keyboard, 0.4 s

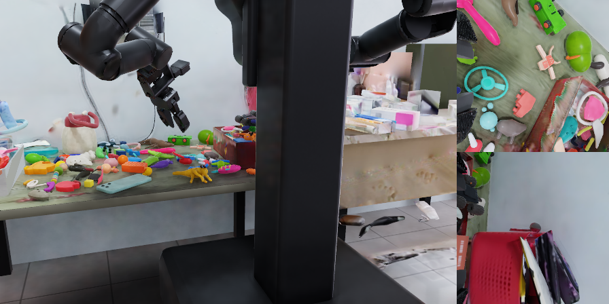R 226 119 1456, -43 28 86, 90 1 44, 82. L -175 282 1401, 21 82 54, 79 18 -58, 38. Camera 405, 0 26 97, 100 0 0

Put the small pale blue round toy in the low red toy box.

L> d17 f7 s1 k6 e14 j4
